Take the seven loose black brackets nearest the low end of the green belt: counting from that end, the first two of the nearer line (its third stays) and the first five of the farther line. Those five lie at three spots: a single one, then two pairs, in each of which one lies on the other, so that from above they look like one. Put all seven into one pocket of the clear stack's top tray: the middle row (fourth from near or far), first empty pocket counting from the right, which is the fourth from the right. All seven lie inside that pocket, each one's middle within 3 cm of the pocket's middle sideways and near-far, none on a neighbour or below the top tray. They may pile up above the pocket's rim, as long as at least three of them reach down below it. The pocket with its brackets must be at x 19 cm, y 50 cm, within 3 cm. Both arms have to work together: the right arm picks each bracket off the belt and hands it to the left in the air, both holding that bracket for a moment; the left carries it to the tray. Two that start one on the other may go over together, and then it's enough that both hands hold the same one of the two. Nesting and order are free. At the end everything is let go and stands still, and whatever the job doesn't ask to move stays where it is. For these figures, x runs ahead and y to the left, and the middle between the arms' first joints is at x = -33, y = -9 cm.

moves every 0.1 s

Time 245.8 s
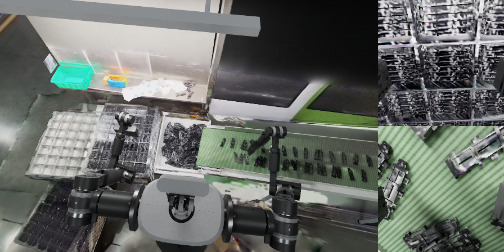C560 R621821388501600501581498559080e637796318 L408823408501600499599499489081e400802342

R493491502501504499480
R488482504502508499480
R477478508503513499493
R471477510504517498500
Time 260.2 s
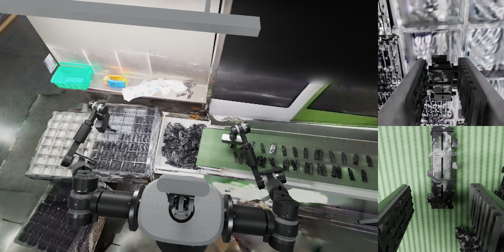C560 R589828403520597516596483479040e619794328 L365826427499600499507501600022e345775348

R502512498 L504511500500499501490
R502512498 L503511500
R502512499 L502511499
R503512499 L500511499
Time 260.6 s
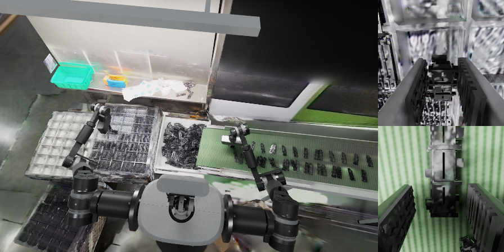C560 R589833402520597516596483479038e620796326 L366831428498600499506501600022e346777347

R502509499 L500512500
R501506499 L501512500
R501504500 L501511499
R501503500 L500511499
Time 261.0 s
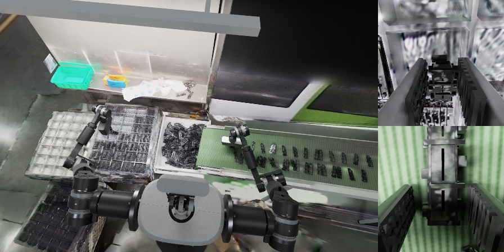C560 R590836402520597516596483479038e620797325 L366835428498600499506501600022e347778346

L500509499
R500501500 L500506499
R500501500500500500463 L500503499500500500514
R500501500500500500463 L500501500500500500508
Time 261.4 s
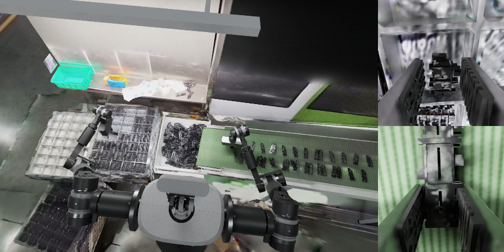C560 R590836402520597516596483479022e620797325 L366838427498600499506501600030e347779346

R500500500500500500479
R500500499500500500479
R500500500500500500479
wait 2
R497494500 L503492500
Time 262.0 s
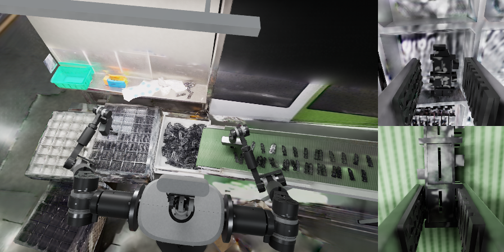C560 R590836402520597516596483479022e620797325 L366838427498600499506501600031e347779346

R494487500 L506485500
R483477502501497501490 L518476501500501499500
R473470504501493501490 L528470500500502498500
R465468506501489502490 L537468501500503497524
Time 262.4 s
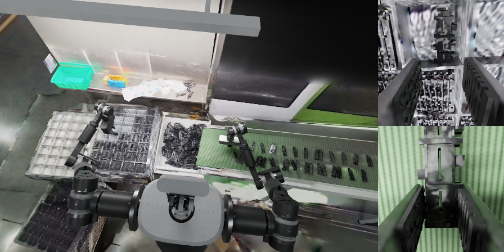C560 R582827402519597516597484485022e616794329 L375827426500600498508502600038e350778349

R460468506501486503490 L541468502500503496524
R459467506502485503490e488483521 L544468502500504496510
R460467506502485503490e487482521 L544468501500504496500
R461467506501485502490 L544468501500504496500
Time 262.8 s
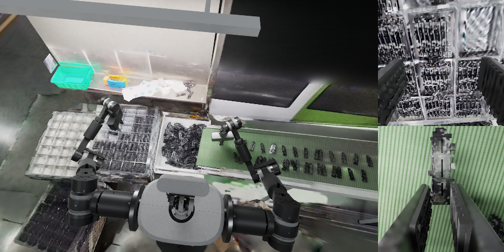C560 R567816404511597521599488504014e611788336 L390816426505600496512503599055e356776356

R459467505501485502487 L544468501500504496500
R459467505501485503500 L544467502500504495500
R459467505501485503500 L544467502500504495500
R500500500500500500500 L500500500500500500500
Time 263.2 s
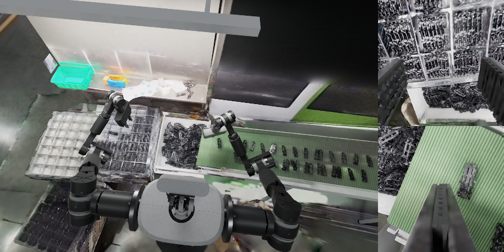C560 R551802406503597523596491526000e602781344 L408803426511599495518502598055e366773364

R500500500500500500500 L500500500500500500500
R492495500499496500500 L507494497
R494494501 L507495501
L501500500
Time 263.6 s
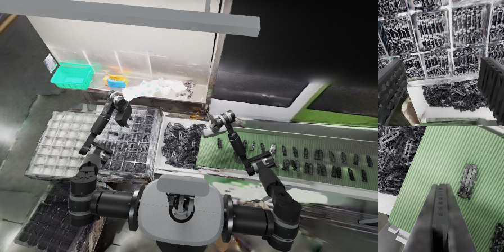C560 R550802406503597523596491527000e602780344 L409802426511599495519503598055e367773364

hold
hold
R503505500500501500540
R506511499500502499540
R507513499500502499536
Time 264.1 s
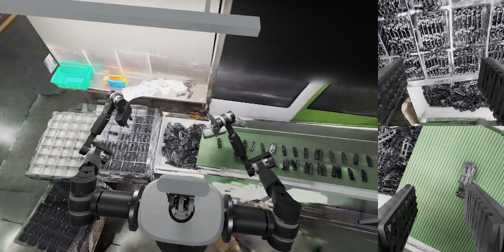C560 R551804406504597523596490526041e603781344 L409802426511599495518503598055e367773364

R507512499499502499515
R507512498499503499500
R507512499
R507513499499502499500
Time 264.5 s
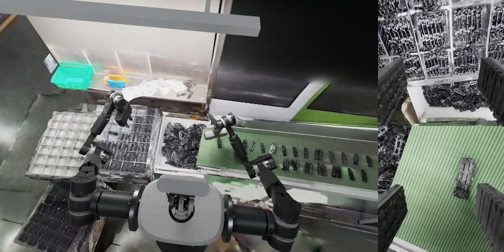C560 R554809405506597522597489523050e605784341 L409802426511599495518503598055e367773364

R507513498499503499500
R507512498499503499500
R508512499499503499500
R507513499499503499500
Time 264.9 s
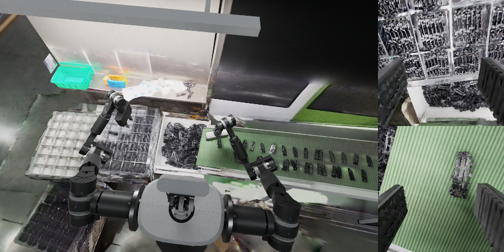C560 R557814405508598521598488518050e606786339 L409802426511599495518503598055e367773364

R507513498
R507512498500502499500
R507512499500503499500
R506512499499503499500
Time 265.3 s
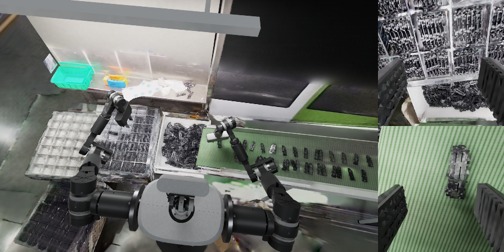C560 R560819405510597520598487515050e608788337 L409802426511599495518503598055e367773364

R506511498
R506510499499502499500
R506509499
R504508499500501499500
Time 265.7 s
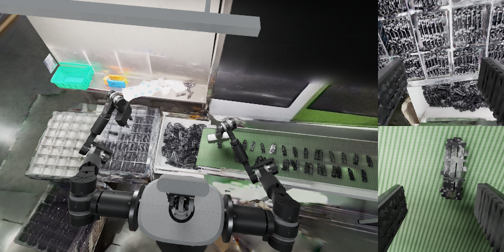C560 R562823404512598519598486512050e608789336 L409802426511599495518503598055e367773364

R503506499
R503505499499502500500
R503506499
R503505499
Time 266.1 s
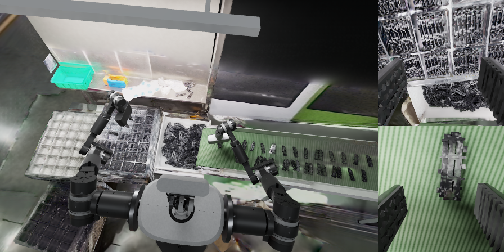C560 R563826404513598518598485511050e609790335 L409802426511599495518503598055e367773364

R503505500500501499500
R503505500
R502504499
R502503499500501500500
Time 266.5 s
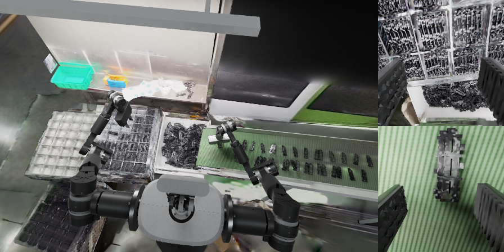C560 R564827404513597518598485510050e609790334 L409802426511599495518503598055e367773364

R502503500
R502503500
R502503500499501500500
R502503500
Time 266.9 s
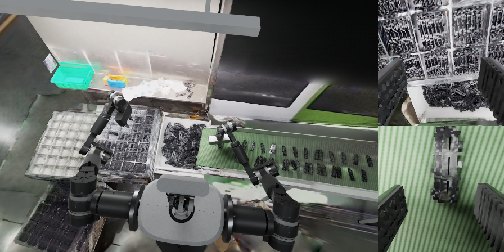C560 R565829404514598517598485509050e610791334 L409802426511599495518503598055e367773364

hold
R501501499
R501502499
R501502500500501499500
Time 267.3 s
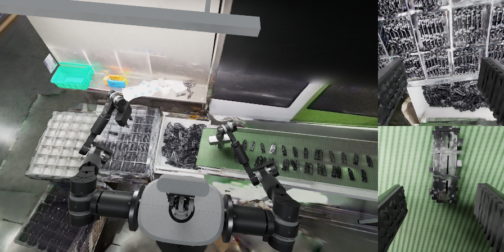C560 R566830404514598517598484508050e610791333 L409802426511599495518503598055e367773364

R501502500
R500502500
R501502500
R502502500
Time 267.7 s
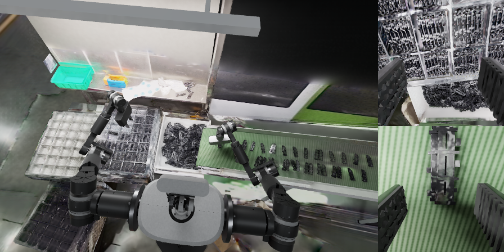C560 R566830404515597517598484508050e610791333 L409802426511599495518503598055e367773364

R501502499
R501502500500501500500
hold
hold
